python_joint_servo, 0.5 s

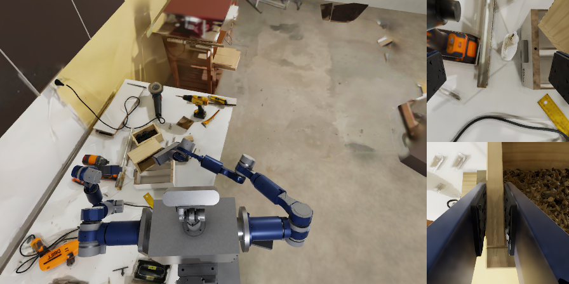R joints -28 120 30 -45 21 61 -148, 498 211 192, 55 43 -72, -60 80 3, 11. L joints -112 -78 88 -148 -23 141 -19, 370 457 220, 45 -4 -89, 1 -100 5, 86. Camera -175 -45 1332, 54 -3 -84, -4 -100 1
right.servo_j([-0.483, 2.103, 0.529, -0.789, 0.358, 1.062, -2.589])
right.gripper.move(0.011)
left.servo_j([-1.948, -1.367, 1.536, -2.582, -0.395, 2.457, -0.326])
left.gripper.move(0.086)

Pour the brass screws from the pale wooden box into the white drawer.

right.servo_j([-0.598, 1.996, 0.368, -1.015, 0.170, 0.966, -2.364])
right.gripper.move(0.000)
